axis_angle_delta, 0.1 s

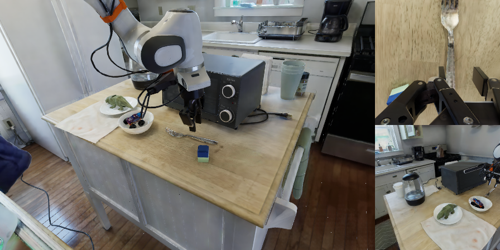R 543 -254 64, 10 0 -100, 99 7 10, 42. Camera 26 -559 442, 71 46 -53, 51 -86 -6

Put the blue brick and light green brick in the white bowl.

position: -5.4 -4.4 4.3; rotation: -0.04 0.30 0.95 13.8; gripper: 7.0
